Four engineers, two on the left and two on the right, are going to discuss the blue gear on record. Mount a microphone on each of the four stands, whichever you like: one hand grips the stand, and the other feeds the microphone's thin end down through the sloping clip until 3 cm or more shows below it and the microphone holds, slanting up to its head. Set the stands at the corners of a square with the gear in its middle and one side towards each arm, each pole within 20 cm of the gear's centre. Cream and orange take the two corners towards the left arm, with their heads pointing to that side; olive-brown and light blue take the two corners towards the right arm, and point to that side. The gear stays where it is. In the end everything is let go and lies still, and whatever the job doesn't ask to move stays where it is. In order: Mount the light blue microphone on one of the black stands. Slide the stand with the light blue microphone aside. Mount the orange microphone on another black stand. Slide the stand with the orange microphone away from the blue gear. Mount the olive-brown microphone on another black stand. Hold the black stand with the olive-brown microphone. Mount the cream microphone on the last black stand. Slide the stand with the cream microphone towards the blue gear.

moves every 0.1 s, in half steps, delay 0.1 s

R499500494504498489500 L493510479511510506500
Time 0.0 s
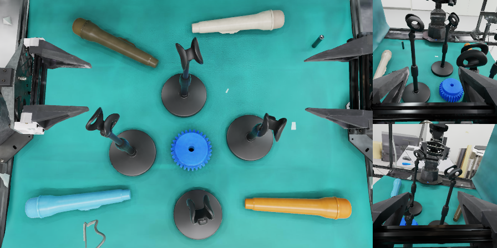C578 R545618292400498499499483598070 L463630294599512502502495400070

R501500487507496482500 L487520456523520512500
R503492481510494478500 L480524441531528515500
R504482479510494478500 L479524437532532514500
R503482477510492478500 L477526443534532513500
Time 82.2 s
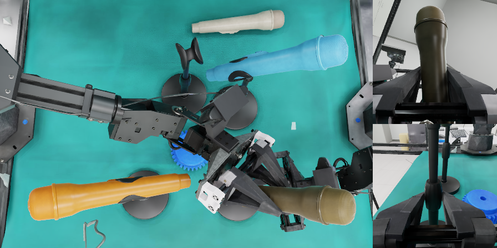C578 R525667250401507485485501599023 L540623246575476439436453440033

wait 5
R502500499503500501540 L499500498502502499538
R502502499502500499540 L499500498502502499538
R501500497500500500540 L499500498500500500532
R500496496499498503521 L501498502497500499512
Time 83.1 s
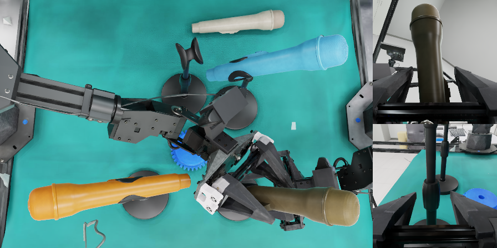C578 R525668250401508486486500599063 L539624245575478437435454439068

R500496496499498503507 L501496502
R498496496 L501494502
L503496501
L503498501
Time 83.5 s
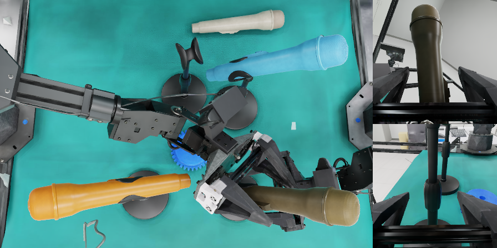C578 R525667250401507485485499599070 L539624246575477438435453440070

hold
R531500506 L486488524
R559500511 L471478548
R578496509 L461470570
R554490504 L471470557
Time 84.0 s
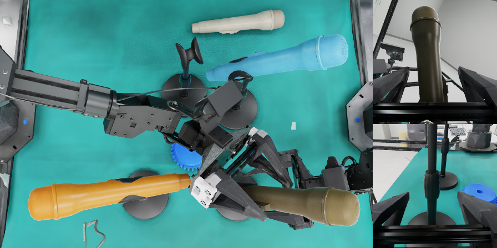C578 R533668251401508485484499599070 L536622251574477437435453440070

R528484534494516496500 L472468535506498499500
R511476565488532492500 L466462513511502500500
R508480582484538488500 L464454512512504497500
R511486583481538487500 L465454520514504496500
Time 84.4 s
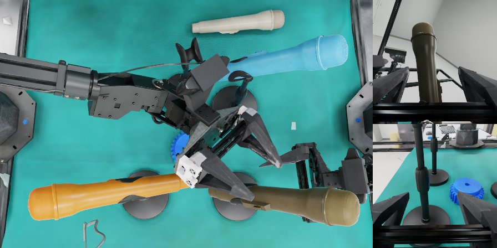C578 R537666258401510495495504600070 L531616254574478436434456439070

R511492583479538487500 L470462531514502498500
R511496583478540490500 L472466536514502498500
R509500584478540490500 L477468541514504498500
R509504584476540491500 L480472544514504496500
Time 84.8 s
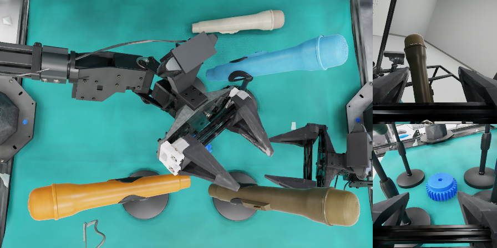C578 R540664273403518518521518596070 L525608259571483432431464437070

R510506581476540491500 L484472547513504494500
R512506580477540493500 L486468548513504494500
R514508575475540493500 L487470550513506494500
R515510574475538493500 L489472553513506494500
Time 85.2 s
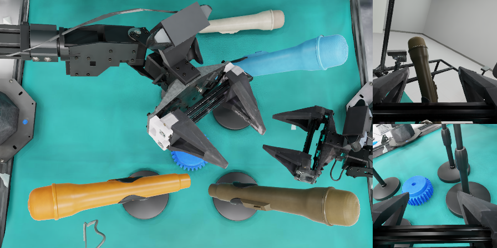C578 R542666288411526537544529585070 L522605266568487428428470438070

R514512570475538493500 L488476556513506494500
R514512570473538494500 L488480558513504494500
R514512566473540494500 L487486558511506495500
R512510562474540496500 L487492558512506497500
